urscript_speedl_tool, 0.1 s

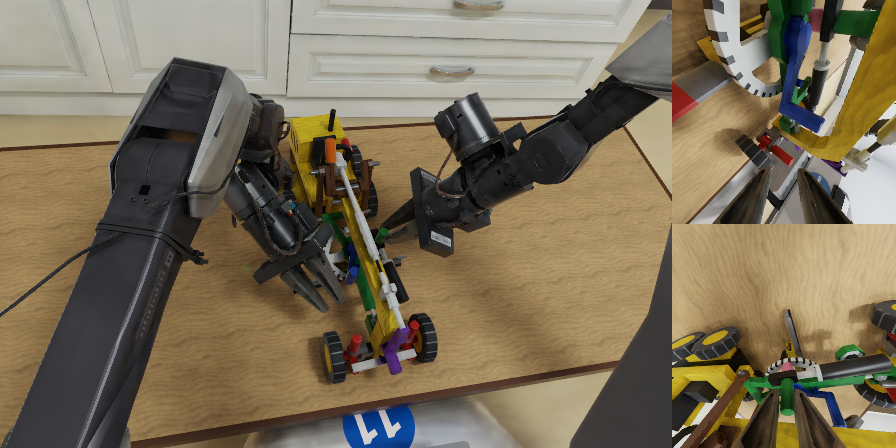R 142 590 409, -58 81 6, 7 13 -99, 14. L 60 601 309, 65 49 -58, 63 -78 4, 26. Camera 992, 10 81 57, 99 -12 0

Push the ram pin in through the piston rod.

speedl(in_tool([0.001, -0.005, 0.021, 0.00, 0.00, 0.00]), a=5) # right
rq_move(218) # right
speedl(in_tool([0.000, 0.000, 0.000, 0.00, 0.00, 0.00]), a=5) # left
rq_move(186) # left
